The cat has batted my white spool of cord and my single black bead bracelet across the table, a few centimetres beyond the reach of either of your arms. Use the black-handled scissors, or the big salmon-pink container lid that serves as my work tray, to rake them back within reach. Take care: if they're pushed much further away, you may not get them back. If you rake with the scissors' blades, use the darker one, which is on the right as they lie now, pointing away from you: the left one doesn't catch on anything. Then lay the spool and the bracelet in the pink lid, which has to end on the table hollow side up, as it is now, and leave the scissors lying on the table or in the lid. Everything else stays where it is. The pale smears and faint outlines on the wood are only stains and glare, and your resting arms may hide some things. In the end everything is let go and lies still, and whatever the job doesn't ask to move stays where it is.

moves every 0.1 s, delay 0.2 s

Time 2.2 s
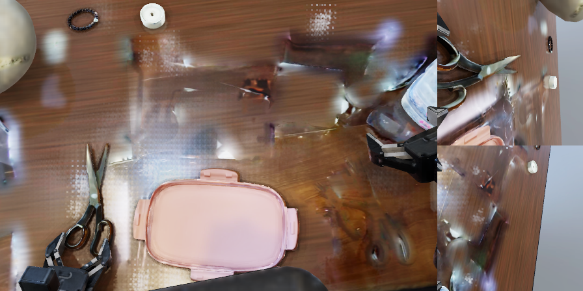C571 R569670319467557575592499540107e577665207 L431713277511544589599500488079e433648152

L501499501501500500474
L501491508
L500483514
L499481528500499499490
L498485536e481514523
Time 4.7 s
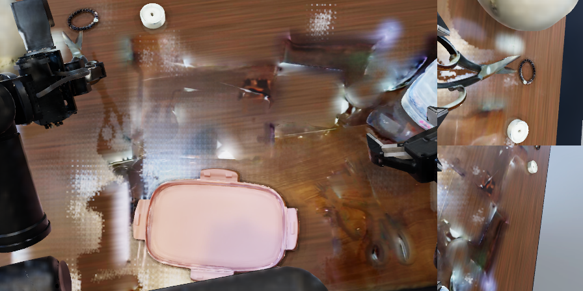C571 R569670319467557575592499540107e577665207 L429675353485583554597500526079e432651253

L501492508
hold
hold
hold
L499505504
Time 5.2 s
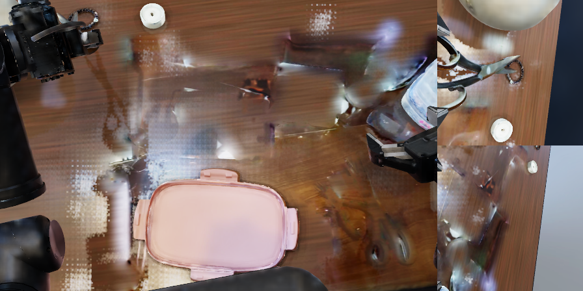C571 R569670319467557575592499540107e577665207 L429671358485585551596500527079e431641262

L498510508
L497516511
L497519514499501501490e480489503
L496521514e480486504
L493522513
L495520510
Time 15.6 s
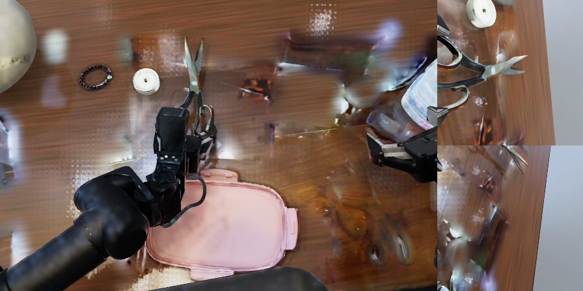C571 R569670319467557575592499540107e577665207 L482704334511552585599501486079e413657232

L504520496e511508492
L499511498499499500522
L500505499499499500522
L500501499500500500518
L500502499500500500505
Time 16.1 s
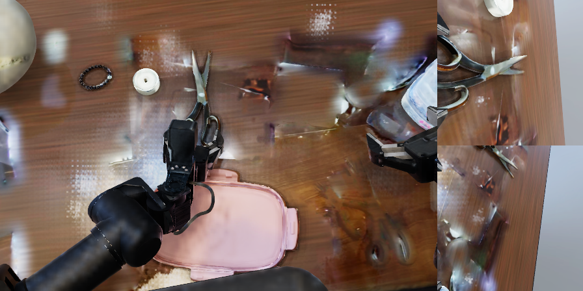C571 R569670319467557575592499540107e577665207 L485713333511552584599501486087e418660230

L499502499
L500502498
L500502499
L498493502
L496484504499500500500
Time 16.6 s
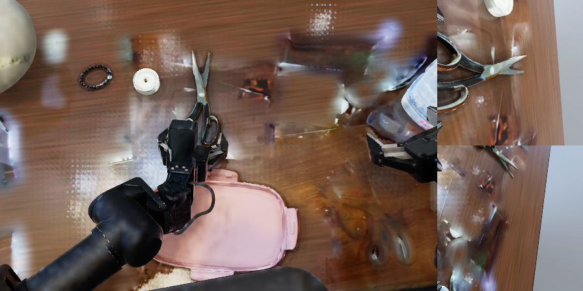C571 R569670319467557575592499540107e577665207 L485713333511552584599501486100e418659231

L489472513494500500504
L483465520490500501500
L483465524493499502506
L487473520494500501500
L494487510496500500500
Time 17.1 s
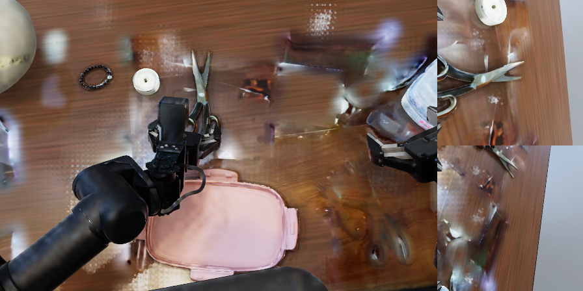C571 R569670319467557575592499540107e577665207 L479703337510563577599500486104e415656235

L496492508
hold
hold
hold
L498500505e501499503
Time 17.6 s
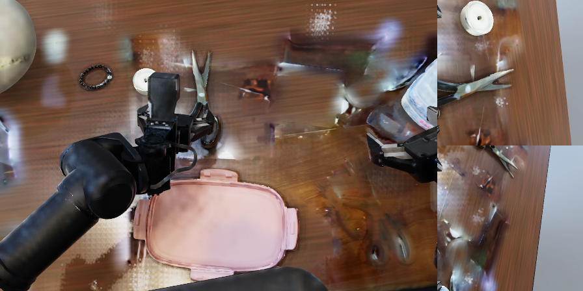C571 R569670319467557575592499540107e577665207 L478700340510566575599500486106e415653240

L489503518499499502500e505497510
L478507534498498504500e511493519
L469507545496496504500e515489526
L464509546493495503500e518486530
L464509542491495501500e520483531
L468508533490496500500e519481529
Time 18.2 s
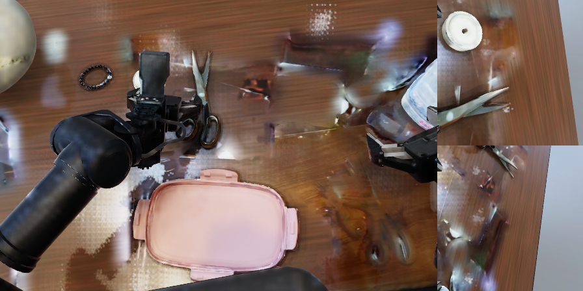C571 R569670319467557575592499540107e577665207 L469704352506571570599504489106e419650247

L475507523490496499500e517482526
L483505515492496498500e514484520
L491502508495498498500e509490512
L496500503e504496505
L499499502
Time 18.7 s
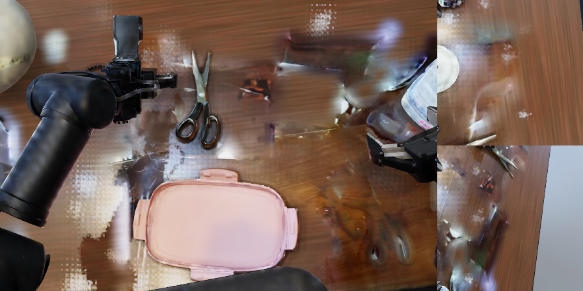C571 R569670319467557575592499540107e577665207 L456710364503581558600501494106e427643259

hold
hold
hold
hold
L500502500500500500477
L500505499500500500477
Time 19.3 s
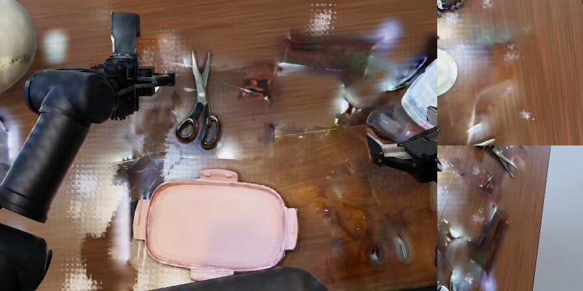C571 R569670319467557575592499540107e577665207 L456710364503582557600500494106e428642260

L500507499500500500482
L501507499500500500495
L501506498499500500460
L501504498499500500460
L500502498500500500460
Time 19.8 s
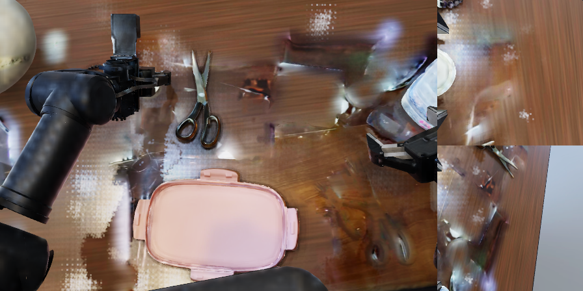C571 R569670319467557575592499540107e577665207 L456711365503582557600500494078e428642260

L500501499500500500472
L500501499500500500477
L499501499500500500477
L500501499500500500477
L501493497
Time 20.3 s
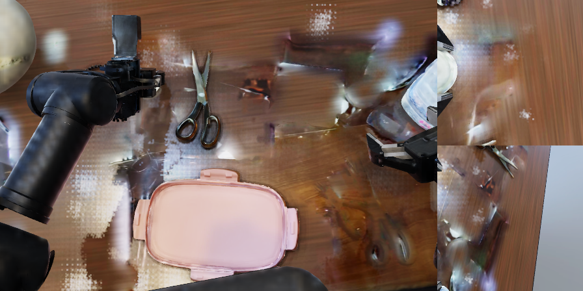C571 R569670319467557575592499540107e577665207 L456712364503582557600500494048e427643260

L503485494
L510476485500502500490e484502492
L516472476500503500490e481505488
L519472470501505500490
L522474467501505499490
L521475466500504500490
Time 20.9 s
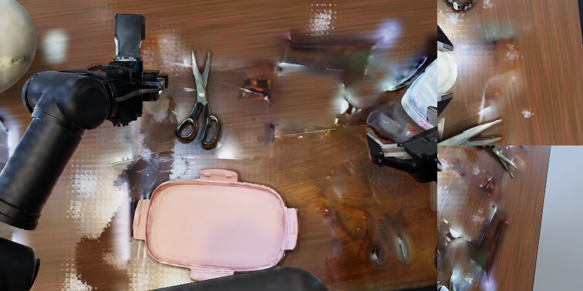C571 R569670319467557575592499540107e577665207 L462700355505582557600500491048e423645256

L522475466500504499490
L518480474501504499490
L512486482
L505493491e496500498
L503498497e495497501
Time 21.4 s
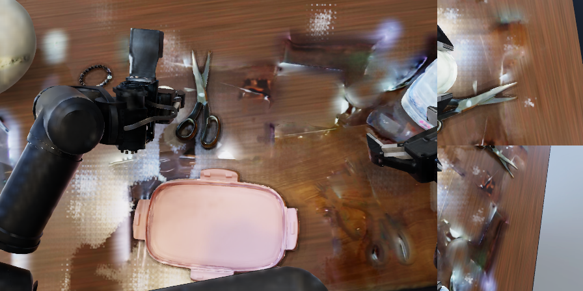C571 R569670319467557575592499540107e577665207 L471690341508582557599501485048e421650250

hold
L500498501
L500498501
L500498501
hold
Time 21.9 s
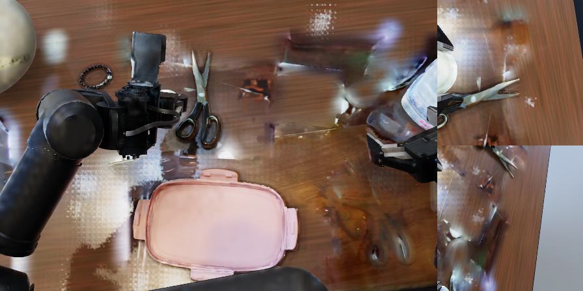C571 R569670319467557575592499540107e577665207 L472689340509582557599500485048e420650248

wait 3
L507505492500502501490e499502497
L526518470501506504490e498509487
L550533436502510505490e497518474
L568542402500514503490e496523462
L571538381497516499490e495522458
L560526386496514496490e495517462
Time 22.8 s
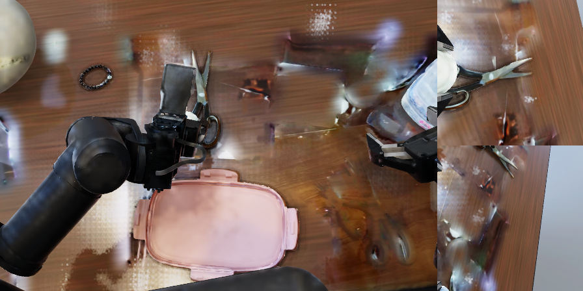C571 R569670319467557575592499540107e577665207 L489698319511580559596506474048e419654242

L538514418496509496490e496511473
L515506462497504498490e498505487
L502502491
hold
hold
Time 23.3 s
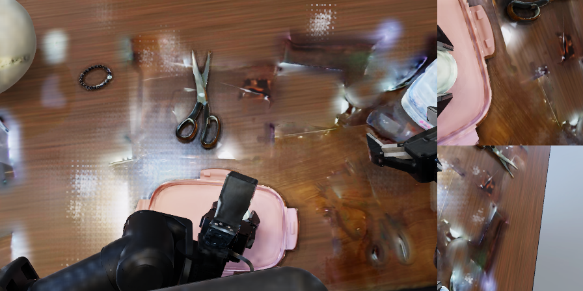C571 R569670319467557575592499540107e577665207 L506705287522582553592500461048e418660230

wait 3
L500509500
L500518500
L499518498
L499513498
L500507499500500500524
L500504499500500500524
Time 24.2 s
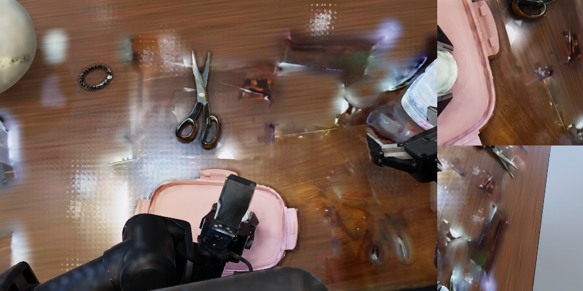C571 R569670319467557575592499540107e577665207 L506710287522582553592500462048e418660229

L501502499499500500520
L500501499499500500506
hold
hold
hold
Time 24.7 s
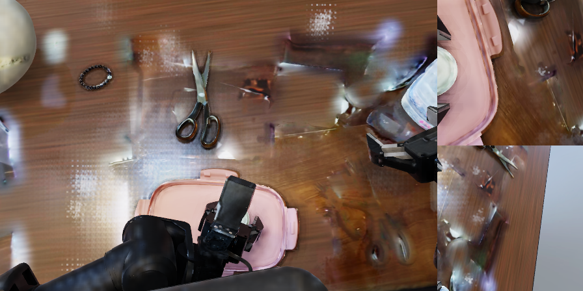C571 R569670319467557575592499540107e577665207 L506711287522582553592500462071e417660229

L498493503
L496485505
L488475517501497500509
L481470525501495500509
L475469533502494500517
L473470535502494500513
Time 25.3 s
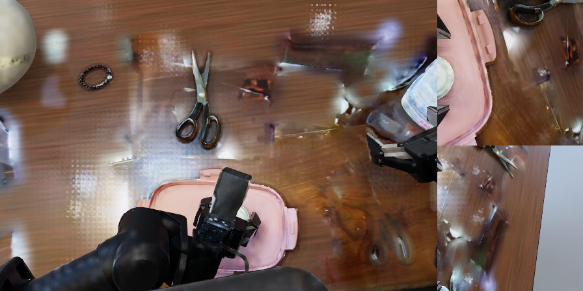C571 R569670319467557575592499540107e577665207 L502703291520583552593499465078e416658231

L472471535502493500519
L472472535501493500513
L477479527501495501512
L482483522502496501507
L492492511
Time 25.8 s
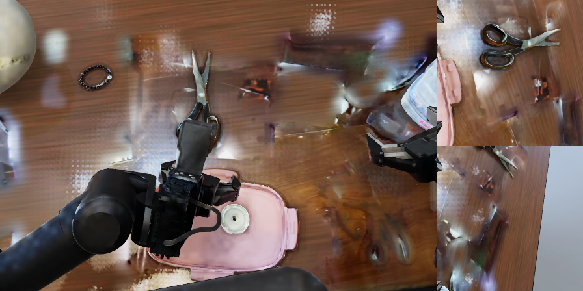C571 R569670319467557575592499540106e577665207 L490691305515582554596499474101e411653237

L496497505
hold
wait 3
L498501504e500499501
L495504513500498500500e502498504
L490507527500495500500e503497508
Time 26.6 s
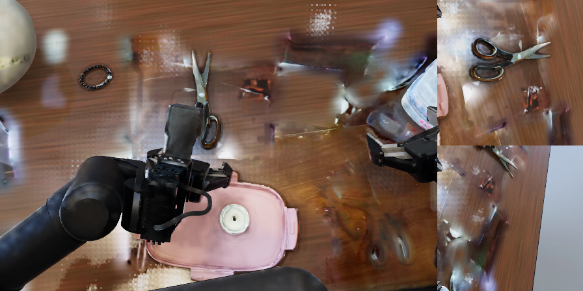C571 R569670319467557575592499540106e577665207 L487689309514582556597500476106e410651239

L485510539501494500500e505496512
L479512549502493500500e506494514
L473514555501491500500e507493516
L467515558501490500500e509491519
L461515560502490500500e509489520
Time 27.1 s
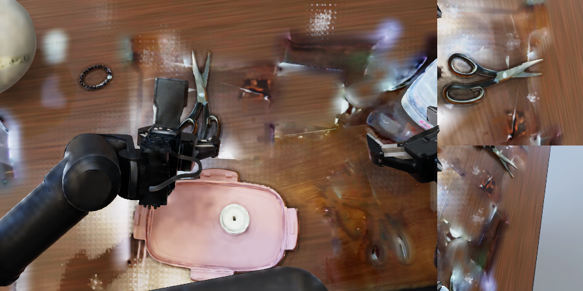C571 R569670319467557575592499540106e577665207 L479694325509581557599500485106e412649243

L456514558501491501500e509488520
L454513553500491501500e510487521
L453512548500491500500e510486520
L453512541500492500500e509486518
L455510534500493500500e509487517
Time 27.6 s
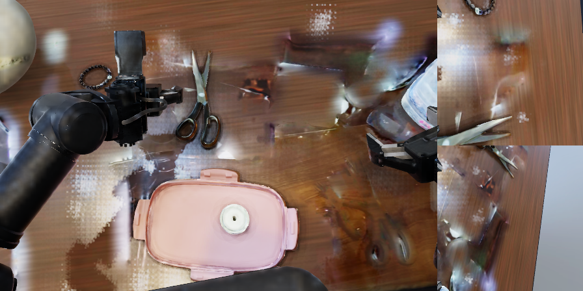C571 R569670319467557575592499540106e577665207 L458703353500581559600501500106e416644253

L460508527499494500500e509487515
L466507519498495500500e508488514
L473506514499496499500e507490511
L480504509499497499500e505493508
L488502505e503495505
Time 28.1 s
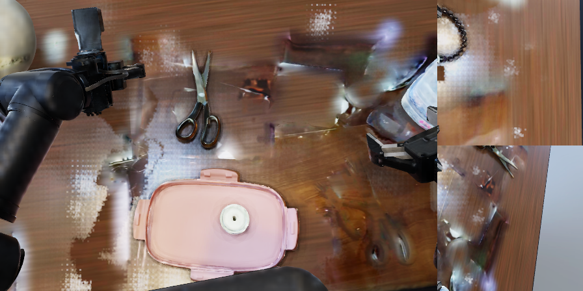C571 R569670319467557575592499540106e577665207 L437708367494582557599501510106e420638260

L497499503e502497503
hold
hold
hold
hold
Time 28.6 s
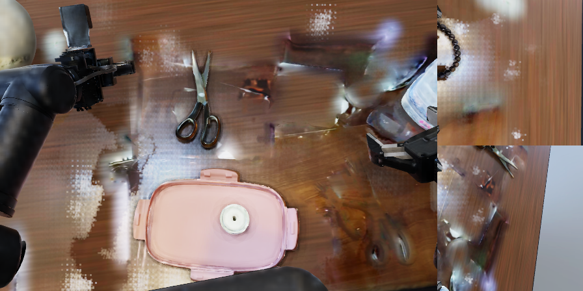C571 R569670319467557575592499540106e577665207 L433709368493582557599500512106e421637262

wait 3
L500502500500500500479
L500503500500500500479
L500504499500500500460
L500504499500500500472
L500507499500500500462
L501510498499500500475
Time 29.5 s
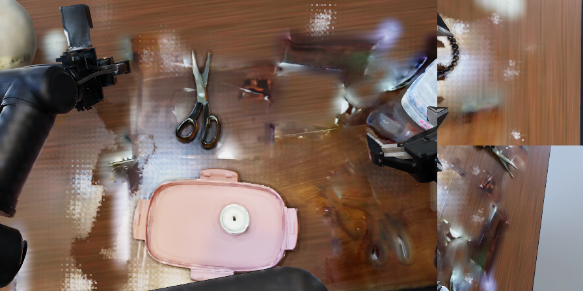C571 R569670319467557575592499540106e577665207 L433710369493582557599500512072e421637262

L501508497499500500460
L501503498500500500460
L500501499500500500467
L499502499499500500486
L499502499499500500493
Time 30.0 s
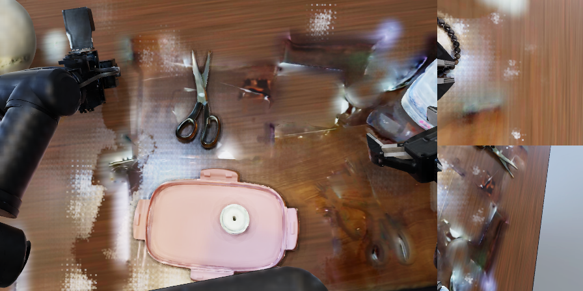C571 R569670319467557575592499540106e577665207 L433712369493582557599500512007e422637262

L499502498500500501493
L500502498500500501493
L502494496
L503486494
L510476486500502499493
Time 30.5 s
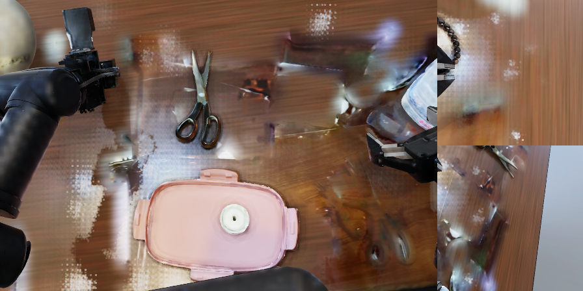C571 R569670319467557575592499540106e577665207 L433711368492582556599501512007e421638261

L516471477501504499493
L520471470501506499493
L522473467501507499493e477508478
L522474467501507500493e480506480
L520475467501507501493
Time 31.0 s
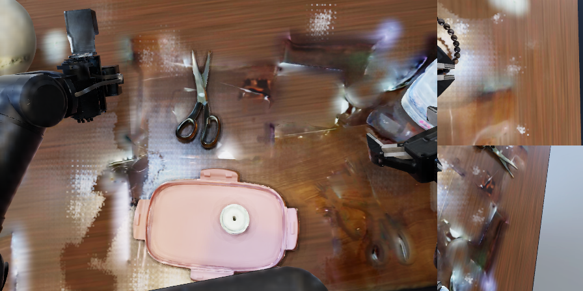C571 R569670319467557575592499540106e577665207 L442698356498582557600499505007e413641253

L518480473500506500493
L512485482501504500493
L506492491
L502497497
hold
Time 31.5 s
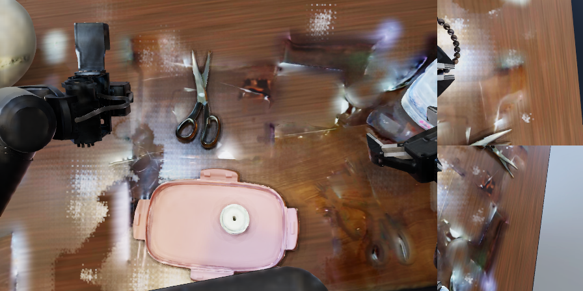C571 R569670319467557575592499540106e577665207 L449690344502582557600501496007e407643247

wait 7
L504501497e499500499
L515506487502504503493e496501495
L532514471503509506493e492503490
L547523451503513506493e490504485
L557529431502516504493e487504480
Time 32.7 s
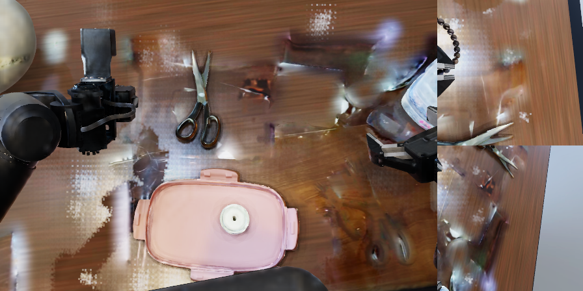C571 R569670319467557575592499540106e577665207 L453690341501580560600503494007e406644245

L559532412499517502493e486504478
L555530401496517499493e486503478
L546523402494514496493e486501479
L533515416494510495493e489500482
L519508445495507497493e493500489
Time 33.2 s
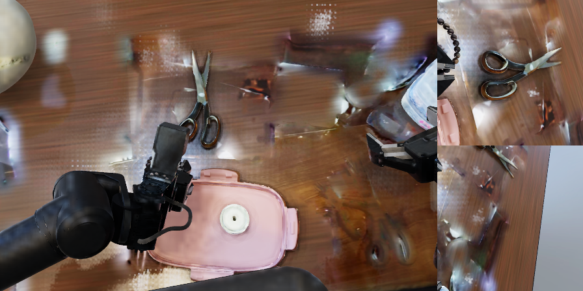C571 R569670319467557575592499540106e577665207 L482703299516580557594504467007e400645236

L507504476498503499493e497500495
L501501495
hold
hold
hold
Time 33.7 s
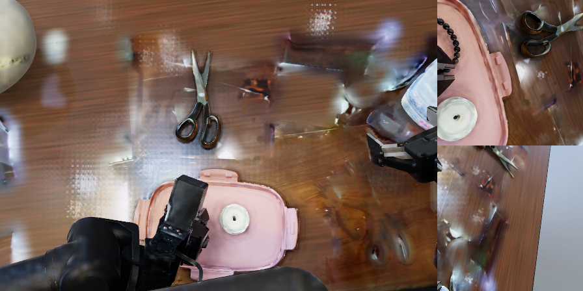C571 R569670319467557575592499540106e577665207 L487705286522582553592500462007e397645232

L501509499
L501518499
L500518498
L500513499
L501507500499500500524
L501503499499500500524
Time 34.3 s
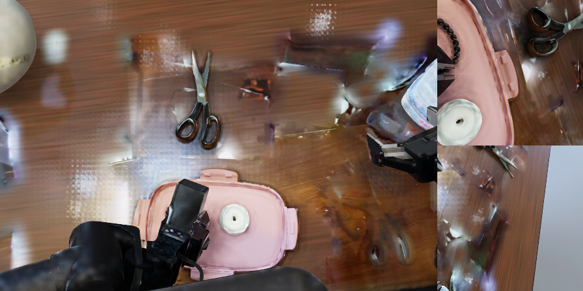C571 R569670319467557575592499540106e577665207 L487710286522582553592500462007e398646231

L501501499500500500519
L501501500500500500505
L501501500
L500500500
hold
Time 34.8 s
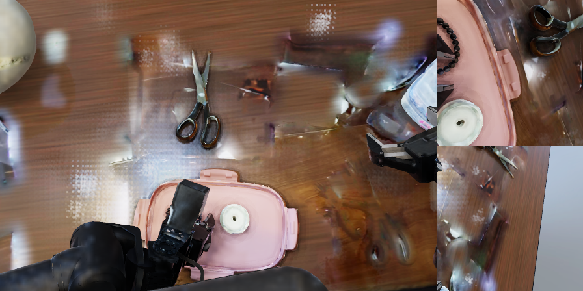C571 R569670319467557575592499540106e577665207 L487711286522582553592500462030e398646230

L496490503500499500505
L492480505501499500505
L480470517506495499529
L469467524509490499527
L463467528510488499540
L462468528511488499535
L468475522509490499540
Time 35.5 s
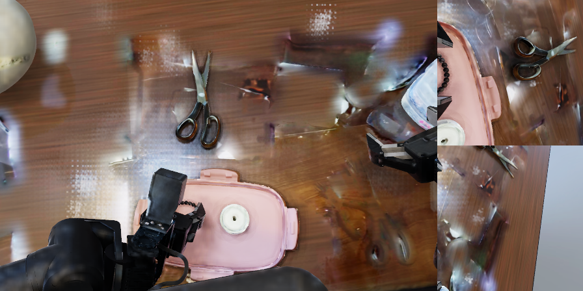C571 R569670319467557575592499540106e577665207 L478700292517578561596501471061e392642228

L476482515506492499525
L488491507503496500513
L496497502
hold
hold
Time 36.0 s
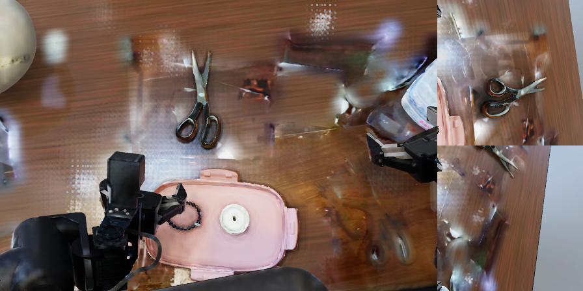C571 R569670319467557575592499540106e577665207 L466690300509570571599503485106e386636224

hold
hold
hold
hold
hold
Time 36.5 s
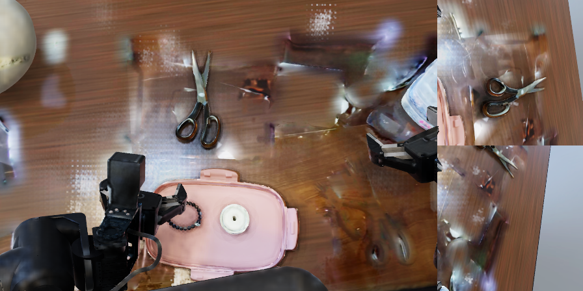C571 R569670319467557575592499540106e577665207 L466690300509570571599503485106e386636224

hold
hold
hold
hold
hold
